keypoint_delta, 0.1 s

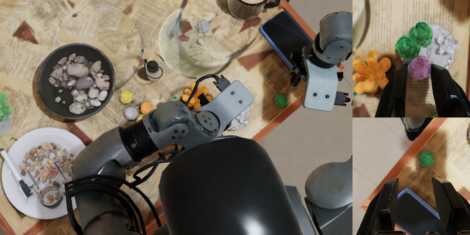R 240 828 190, -5 97 -25, -98 -1 17, 34. L 90 871 140, 36 88 30, 65 0 -76, 24. Camera 913, 0 99 15, 100 0 0

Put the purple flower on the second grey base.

R500500500504500499495500501 L500504499507501492493501508
